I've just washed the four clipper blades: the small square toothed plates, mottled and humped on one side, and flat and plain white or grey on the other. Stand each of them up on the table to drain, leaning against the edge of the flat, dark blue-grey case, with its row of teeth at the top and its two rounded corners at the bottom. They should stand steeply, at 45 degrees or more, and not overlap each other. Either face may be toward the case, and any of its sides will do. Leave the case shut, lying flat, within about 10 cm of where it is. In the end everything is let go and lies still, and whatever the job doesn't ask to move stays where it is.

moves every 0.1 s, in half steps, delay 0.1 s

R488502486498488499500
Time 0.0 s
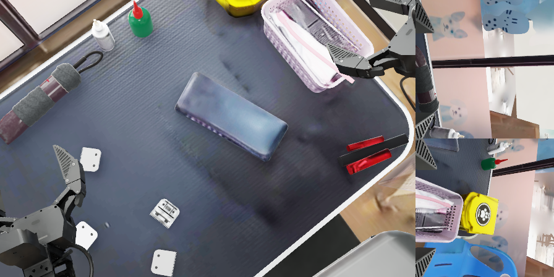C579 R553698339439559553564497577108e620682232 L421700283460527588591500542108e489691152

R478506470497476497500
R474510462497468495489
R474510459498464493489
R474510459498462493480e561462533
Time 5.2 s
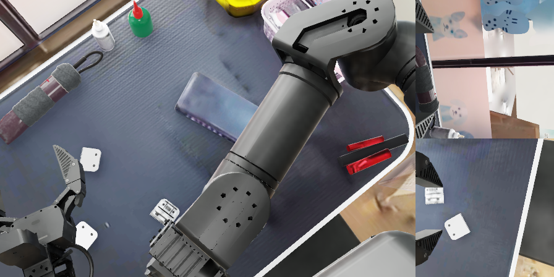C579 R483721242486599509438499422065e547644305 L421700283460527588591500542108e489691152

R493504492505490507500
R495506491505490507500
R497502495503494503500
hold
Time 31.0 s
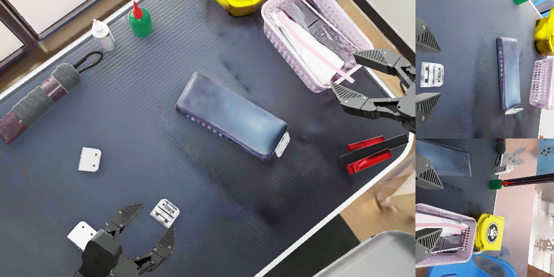C579 R554699316437558552562498578061e645596285 L475729256539572557582500443062e450670137

R503496505 L509506502484506510500
R501494506500502497500 L507506503480506515500
R500496503 L506500505483504515500
R499496502 L506498505486504512500
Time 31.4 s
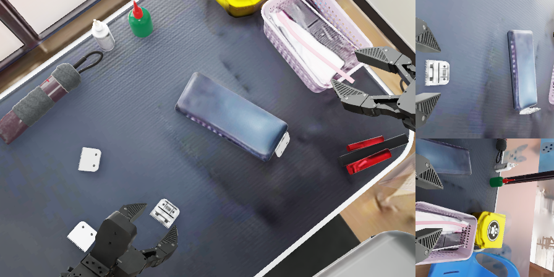C579 R554698317439559552564498577061e645595284 L476731256533583545581500441062e444672145

L505498504492502507500
L503496505
hold
hold
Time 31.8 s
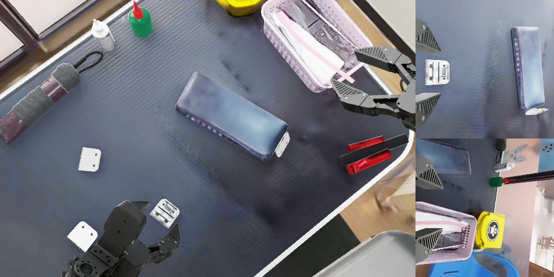C579 R554698317439559552564497577061e645594284 L476731256531585542580500441062e442674150

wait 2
L505510507
L508520512
L505516507
L503514505
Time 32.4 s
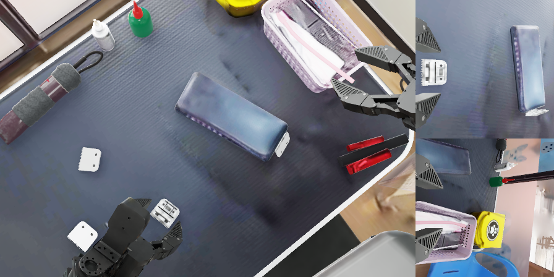C579 R554698317439559553564497577061e645594284 L478733257531585542580500441062e442675151

L505516507
L505516504
L502514504
L501514506
